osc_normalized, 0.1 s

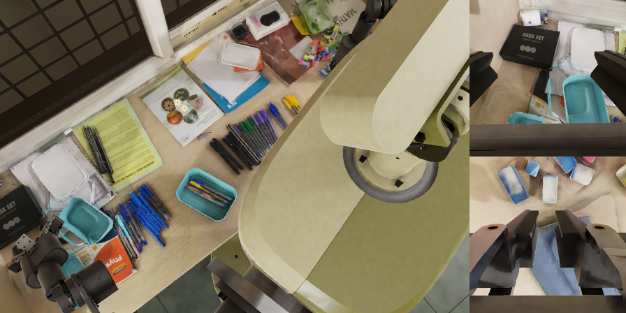R 243 -585 50, 1 0 -100, -55 -83 -1, 16. L 586 402 253, 72 0 -69, -2 -100 -2, 78. Base. Camera 104 186 1287, 19 -24 -95, -79 -61 0

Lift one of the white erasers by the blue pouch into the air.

[0.005, -0.006, -0.007, 0.001, 0.000, -0.004, 0.54, 0.000, 0.000, 0.000, 0.000, 0.000, 0.000, -1.00, 0.000, 0.000, 0.000]
